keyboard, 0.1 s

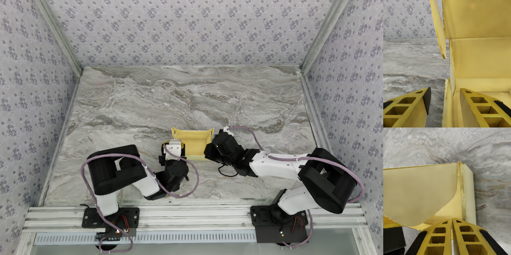R 68 887 431, -46 70 54, 81 58 -6, 0. L -70 862 447, 0 16 99, 100 2 0, 33. Camera 942, 0 86 52, 100 0 0

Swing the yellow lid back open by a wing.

L> f1 w6
